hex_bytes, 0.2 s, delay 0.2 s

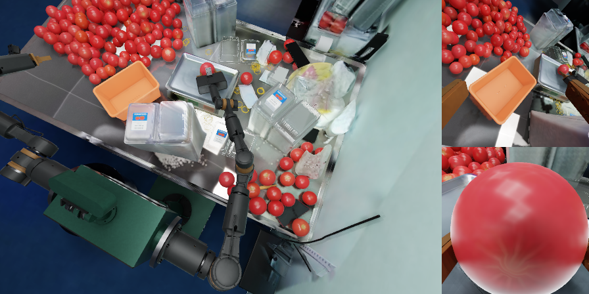R -80 953 671, -21 42 88, 97 0 23, 68. L -644 618 488, 38 62 69, 90 -41 -13, 72. Camera 1080, -1 96 26, 100 1 0

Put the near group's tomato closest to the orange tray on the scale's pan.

800800800800800800000800800800800800800000
